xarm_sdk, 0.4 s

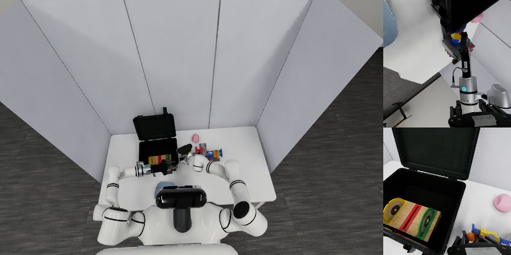R 489 9 116, 55 27 -79, 44 -90 0, 17. L 349 68 270, 21 -94 -25, 82 3 58, 43. Camera -125 -44 1376, 56 -1 -83, -4 -100 -2
right.set_servo_cartesian([488.7, 9.2, 115.5, -180.0, -38.2, 26.3])
right.set_gripper_position(240)
left.set_servo_cartesian([348.7, 67.7, 270.2, 113.7, 50.9, 31.2])
left.set_gripper_position(596)

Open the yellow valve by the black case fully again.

right.set_servo_cartesian([505.0, 14.9, 115.6, -179.9, -38.1, 26.0])
right.set_gripper_position(179)
left.set_servo_cartesian([348.7, 67.6, 270.4, 113.6, 50.9, 31.2])
left.set_gripper_position(603)
